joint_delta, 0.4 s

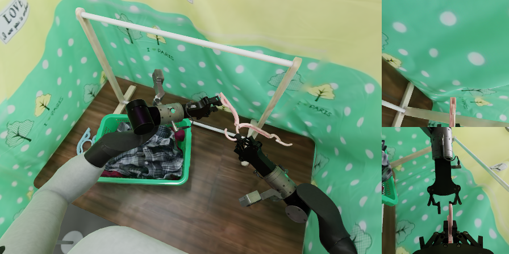R joints 36 59 -71 -97 -20 -28 -29, 442 -68 248, 50 85 18, 22 -33 92, 5. L joints -28 31 30 -103 -134 14 42, 535 24 250, 63 -68 -36, 20 -31 93, 24. Camera 126 -18 844, 46 14 -88, 30 -96 0

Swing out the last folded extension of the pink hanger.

R500500500500500500500495 L469460498527511506550500
